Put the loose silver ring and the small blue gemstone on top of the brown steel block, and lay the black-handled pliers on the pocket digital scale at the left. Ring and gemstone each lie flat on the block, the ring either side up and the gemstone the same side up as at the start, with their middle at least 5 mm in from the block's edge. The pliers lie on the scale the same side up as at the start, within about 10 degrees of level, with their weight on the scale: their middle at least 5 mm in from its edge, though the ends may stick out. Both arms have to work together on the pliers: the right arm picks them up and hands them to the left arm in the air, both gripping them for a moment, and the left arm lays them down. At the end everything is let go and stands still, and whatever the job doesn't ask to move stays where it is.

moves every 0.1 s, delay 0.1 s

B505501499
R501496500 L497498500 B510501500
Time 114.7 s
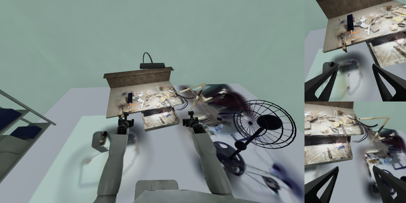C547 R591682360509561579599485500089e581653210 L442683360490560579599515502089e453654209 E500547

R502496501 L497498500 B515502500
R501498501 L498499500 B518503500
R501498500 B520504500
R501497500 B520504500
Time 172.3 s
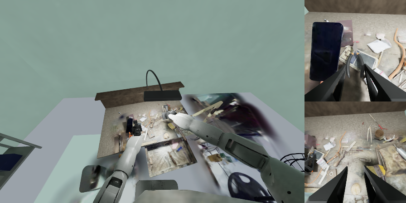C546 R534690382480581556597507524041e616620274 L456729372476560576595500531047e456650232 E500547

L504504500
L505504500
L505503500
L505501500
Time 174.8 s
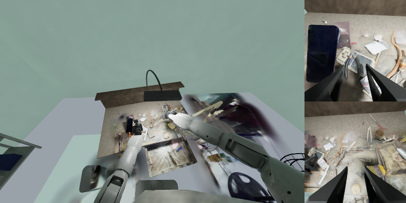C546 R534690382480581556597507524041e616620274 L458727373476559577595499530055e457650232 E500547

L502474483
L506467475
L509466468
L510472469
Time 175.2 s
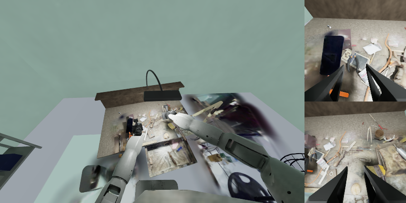C546 R534690382480581556597507524041e616620274 L460715368476559577595500530055e455652224 E500547

L508480473
L503491484
L500498493
L499500498
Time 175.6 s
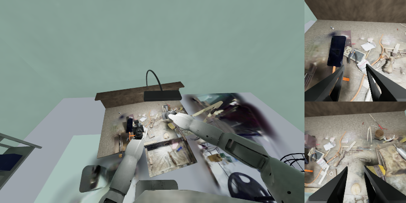C546 R534690382480581556597507524041e616620274 L463708360476559577595499530055e455652214 E500547

L498500498
L499500498
L499500498
hold
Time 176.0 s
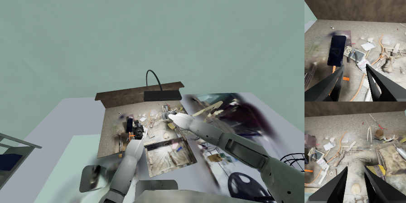C546 R534690382480581556597507524041e616620274 L463708360476560577595499530055e455652214 E500547

hold
hold
hold
hold
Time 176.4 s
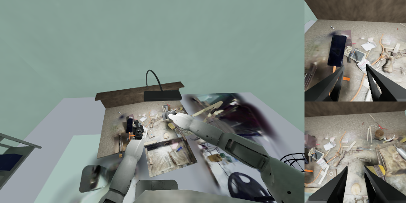C546 R534690382480581556597507524041e616620274 L463708360476560577595499530055e455652214 E500547

hold
hold
hold
hold
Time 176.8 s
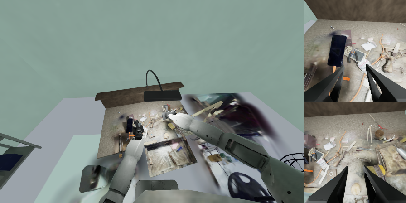C546 R534690382480581556597507524041e616620274 L463708360476560577595499530055e455652214 E500547

done
